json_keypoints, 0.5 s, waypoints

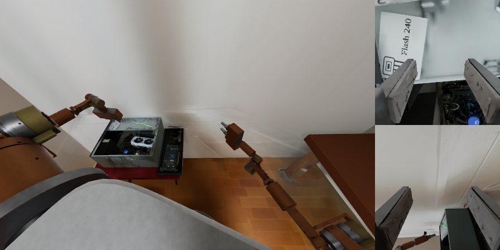R 704 40 277, 64 76 -10, -4 -10 -99, 44. L 510 802 242, 25 12 -96, 28 -96 -4, 37. Base. Head 23 49. Camera 114 22 919, 60 28 -75, 38 -92 -4
{"right": {"points": [627.1, -50.8, 288.4, 705.3, 43.7, 308.4, 703.0, 37.3, 244.6]}, "left": {"points": [480.1, 788.0, 357.1, 518.3, 775.1, 240.5, 502.2, 829.5, 243.1]}, "base": [0.0, 0.0, 0.000], "head": [0.398, 0.852]}

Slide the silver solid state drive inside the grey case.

{"right": {"points": [627.1, -50.7, 288.3, 705.1, 43.8, 308.2, 702.9, 37.4, 244.5]}, "left": {"points": [476.2, 818.8, 356.7, 507.1, 796.4, 239.4, 498.4, 852.4, 240.1]}, "head": [0.398, 0.851]}
